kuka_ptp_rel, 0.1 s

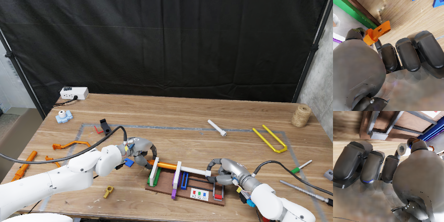R joints -70 -59 -25 -123 -6 -16 -7, 451 -107 54, 12 52 -85, -97 23 0, 21, tips -70 -148 229, -68 -178 230, -31 -138 134, -12 -143 127, 7 -146 125. L joints 29 68 59 -119 18 14 -5, 491 120 59, -3 -24 -97, 99 -13 0, 25, tips -51 154 219, -52 190 220, -18 147 127, 0 152 117, 17 159 112. Camera -65 50 836, 75 2 -66, 4 -100 1

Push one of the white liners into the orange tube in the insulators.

R: PTP_REL {A1 0.46, A2 0.43, A3 -0.42, A4 -0.18, A5 -0.28, A6 -0.59, A7 0.24}
R: GRIP(0.0)
L: GRIP(0.0)
